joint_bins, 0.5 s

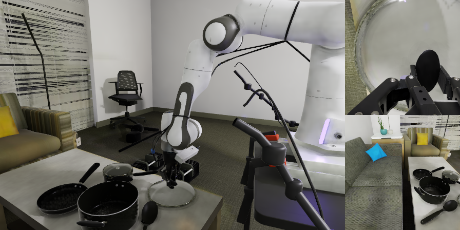R joints -9 76 0 -96 2 173 5, 541 -88 57, 0 0 -100, 30 95 0, 35. Camera 212 778 596, 34 -91 -22, -94 -35 0

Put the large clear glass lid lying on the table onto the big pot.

134 93 131 78 131 143 133 0
